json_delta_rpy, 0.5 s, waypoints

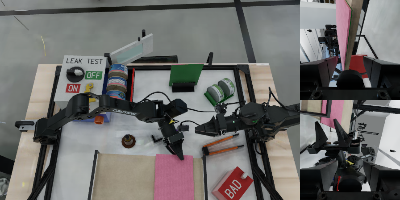R -36 -163 222, -12 98 -17, -15 16 98, 52. L -114 -99 132, -90 -37 -24, 22 10 -97, 50. Camera -304 9 1034, 43 0 -90, -1 -100 -1

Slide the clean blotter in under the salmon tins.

{"right": {"position": {"x": 0.0, "y": 0.2, "z": 0.3}, "rotation": {"roll": -0.2, "pitch": 0.1, "yaw": 0.0}}, "left": {"position": {"x": -8.6, "y": -4.8, "z": -2.2}, "rotation": {"roll": 0.1, "pitch": 0.1, "yaw": 0.3}, "grip": 0.62}}
